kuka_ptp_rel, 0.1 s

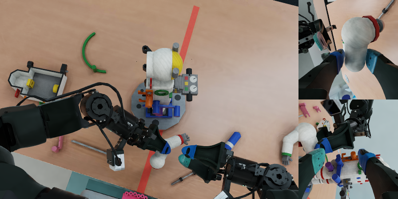R joints 16 51 -56 72 -29 -33 74, 184 -83 202, -1 100 1, 17 -1 98, 45. L joints -32 -36 69 84 71 4 -48, 195 -31 141, -16 -85 -50, 15 48 -86, 28. Camera 60 -38 912, 30 9 -95, 28 -96 0

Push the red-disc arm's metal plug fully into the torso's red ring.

R: PTP_REL {A1 3.90, A2 -1.08, A3 1.11, A4 1.79, A5 -0.53, A6 -0.26, A7 2.65}
R: GRIP(46.5)
L: PTP_REL {A1 1.25, A2 -3.58, A3 -2.67, A4 -0.48, A5 -9.20, A6 2.68, A7 -5.11}
L: GRIP(0.0)
